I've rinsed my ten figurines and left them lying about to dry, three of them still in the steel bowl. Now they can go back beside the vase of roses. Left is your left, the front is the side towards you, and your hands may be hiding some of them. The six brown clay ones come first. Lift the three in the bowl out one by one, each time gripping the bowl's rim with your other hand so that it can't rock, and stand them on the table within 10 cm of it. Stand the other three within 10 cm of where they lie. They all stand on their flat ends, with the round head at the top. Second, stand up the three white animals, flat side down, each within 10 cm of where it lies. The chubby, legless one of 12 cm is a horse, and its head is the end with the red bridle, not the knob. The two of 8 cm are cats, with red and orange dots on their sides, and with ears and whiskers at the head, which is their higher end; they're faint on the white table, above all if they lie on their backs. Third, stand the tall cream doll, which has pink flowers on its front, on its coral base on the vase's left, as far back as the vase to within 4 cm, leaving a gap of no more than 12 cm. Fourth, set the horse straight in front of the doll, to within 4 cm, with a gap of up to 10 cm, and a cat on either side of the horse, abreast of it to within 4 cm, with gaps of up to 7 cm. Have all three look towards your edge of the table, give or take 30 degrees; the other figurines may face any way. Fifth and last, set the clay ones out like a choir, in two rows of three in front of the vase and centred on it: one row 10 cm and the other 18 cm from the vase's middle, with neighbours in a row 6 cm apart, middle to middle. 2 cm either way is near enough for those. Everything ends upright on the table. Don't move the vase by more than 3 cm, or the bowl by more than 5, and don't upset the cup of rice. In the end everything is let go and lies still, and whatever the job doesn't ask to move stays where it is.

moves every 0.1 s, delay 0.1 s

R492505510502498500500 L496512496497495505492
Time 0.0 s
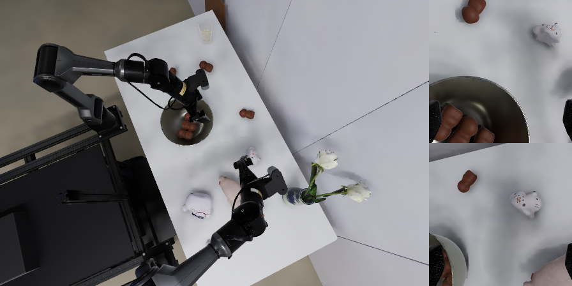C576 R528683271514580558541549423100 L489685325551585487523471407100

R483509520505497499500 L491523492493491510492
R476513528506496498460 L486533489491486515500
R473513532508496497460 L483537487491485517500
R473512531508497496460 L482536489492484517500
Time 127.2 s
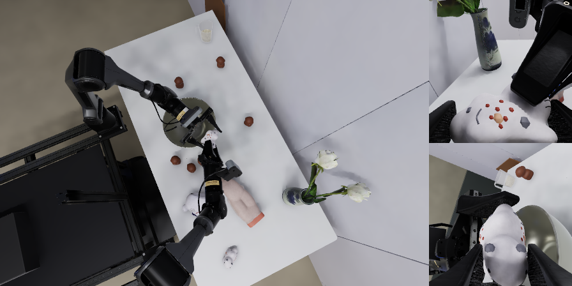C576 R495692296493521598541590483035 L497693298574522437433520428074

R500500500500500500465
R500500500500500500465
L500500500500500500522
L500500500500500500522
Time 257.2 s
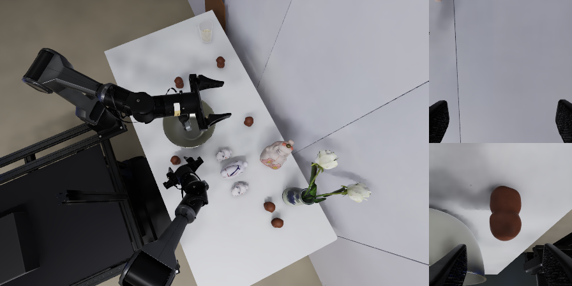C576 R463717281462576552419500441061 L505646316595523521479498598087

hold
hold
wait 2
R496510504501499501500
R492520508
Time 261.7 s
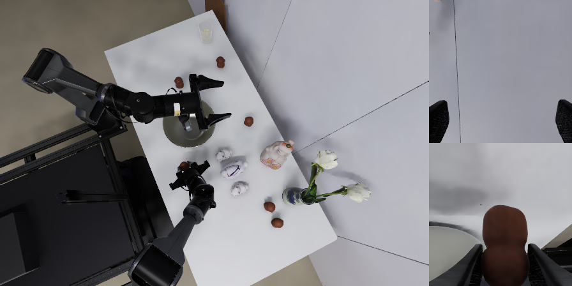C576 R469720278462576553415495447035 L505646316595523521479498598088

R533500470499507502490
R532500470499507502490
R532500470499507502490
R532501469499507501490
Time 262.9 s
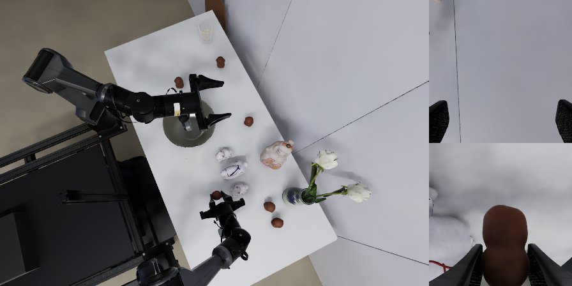C576 R500720251475576560405490472035 L505646316595523521479498598088

R536504473500509499490
R536505474500509499490
R537505474500509499490
R537505474501509499490
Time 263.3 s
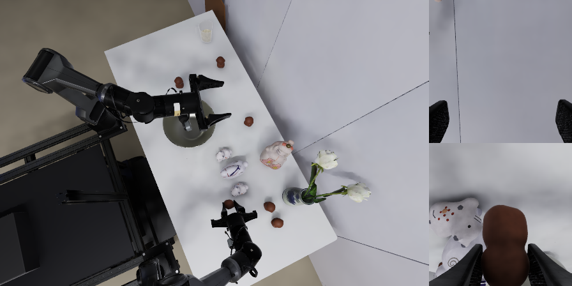C576 R513719242484576563402493484035 L505646316595523521479498598088

R537504474501509499490
R536505473501509499490
R536505473500509499490
R535505472500509499490
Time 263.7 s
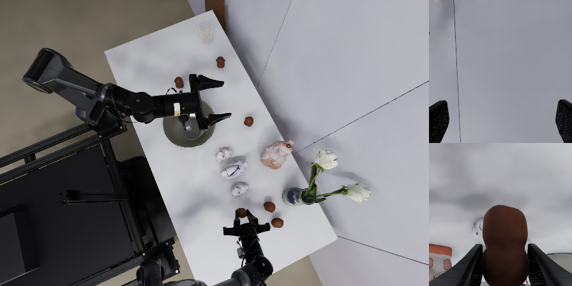C576 R523720235491576565400495493035 L505646316595523521479498598088

R535506471500509499490
R533507469500509499490
R532508468500510499490
R526514472500508499490
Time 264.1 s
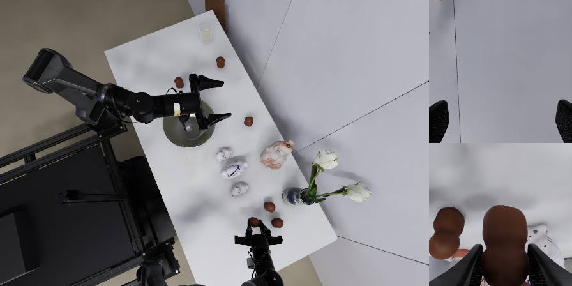C576 R535720225501576565400498503035 L505646316595523521479498598088

R522521476501507499490
R513521485501504500490
R509517491500503499490
R508512495
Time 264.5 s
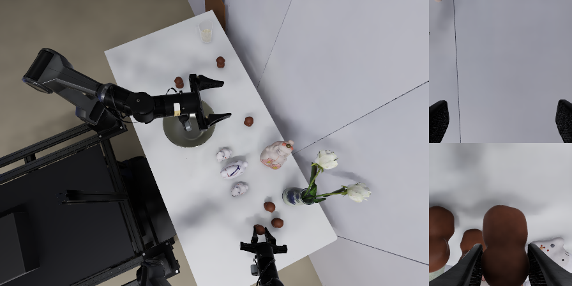C576 R540725219503576565400497509035 L505646316595523521479498598088

R507510495
R506510496
R505511496
R505510496500502500520
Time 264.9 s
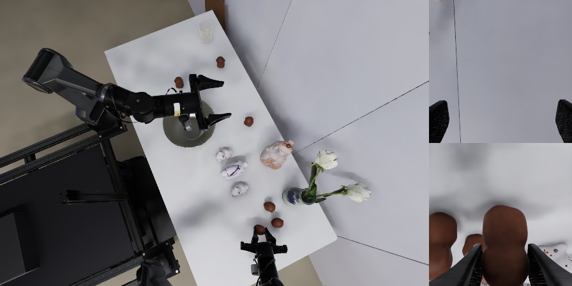C576 R541727219504576565400498509035 L505646316595523521479498598088

R504508496500502500520
R504507496500502500517
R504506496
R504506496
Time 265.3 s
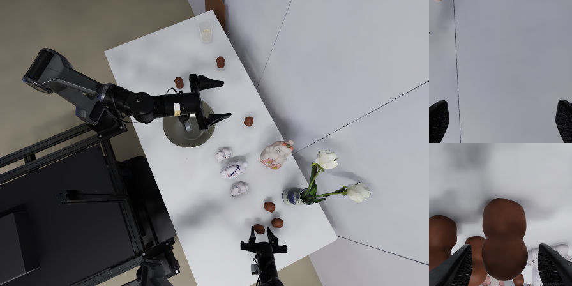C576 R541727219504576565400498509053 L505646316595523521479498598088

R504506496
R504505496
R504494495
R503483494
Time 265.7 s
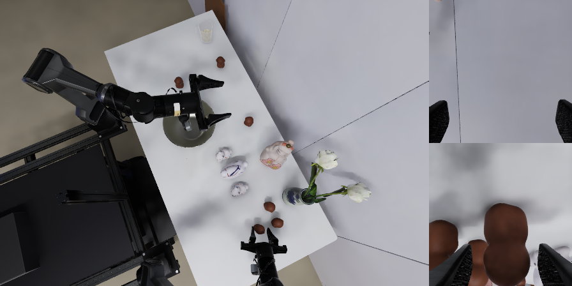C576 R541729218505576565401497510053 L505646316595523521479498598088

R501469493
R497457492
R496466495
R495480497
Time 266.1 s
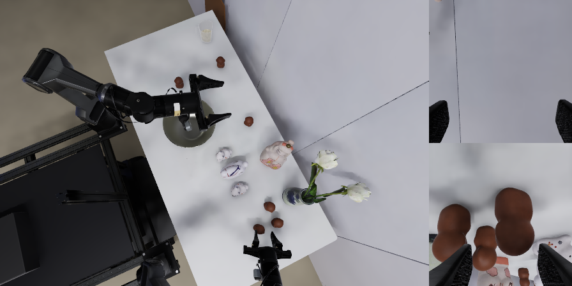C576 R543722216507576565401499512053 L505646316595523521479498598088

R495492500
R495495500
R496495500
R496495500
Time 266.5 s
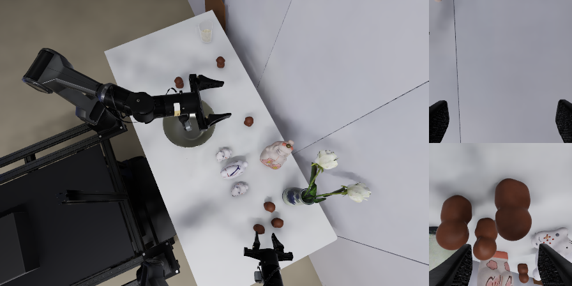C576 R543718216507576565401499511053 L505646316595523521479498598088

R497495500
R498497500
hold
hold
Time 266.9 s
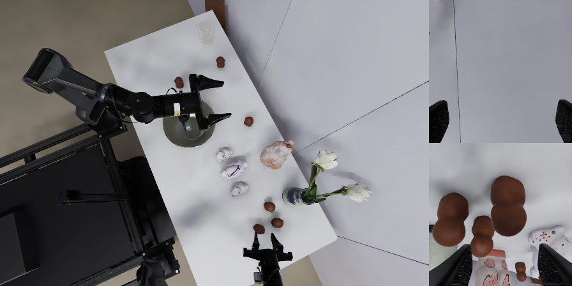C576 R542717216505576565401498511053 L505646316595523521479498598088

hold
hold
R493492509497494496511
R486485519495488493511
R479481526493482490506
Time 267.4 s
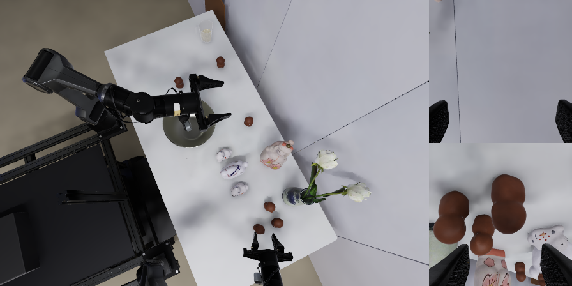C576 R541715216506576564400500509061 L505646316595523521479498598088

R476482531492479488500
R476486529492478487500
R478488528492478487500
R481490526492479486500
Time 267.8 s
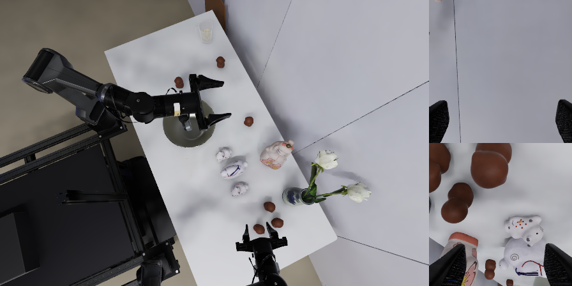C576 R534708225501581559402512486063 L505646316595523521479498598088

R483491526492479486500
R485492525492479485500
R487493525492479484500
R488495526493479484500
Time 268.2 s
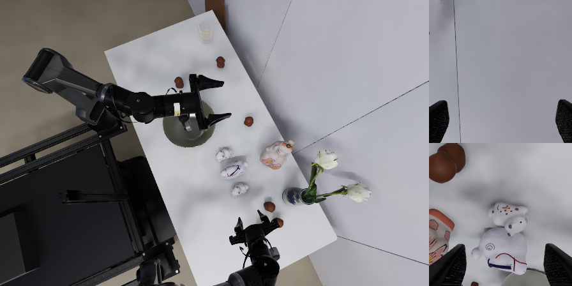C576 R528704234499585552410522462063 L505646316595523521479498598088

R490496526493479484500
R491497528494479484500
R493497529494478483500
R496496531495478483500
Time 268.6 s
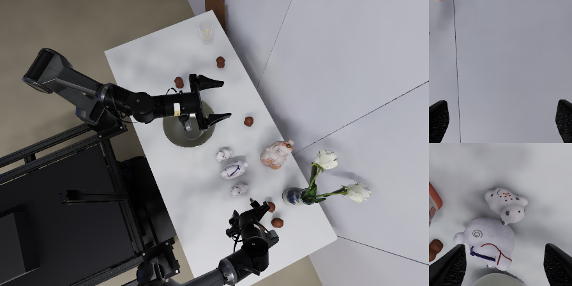C576 R523702242500589546425531441063 L505646316595523521479498598088

R498496532495478482500
R501496534496479482500
R503497534497479482500
R506500535497479482500
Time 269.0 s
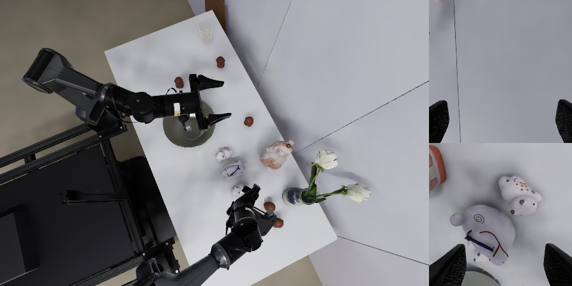C576 R521701252504591542447538424063 L505646316595523521479498598088

R508504536496478482500
R510507537495478482500
R511507538495478482500
R512508539496479482500
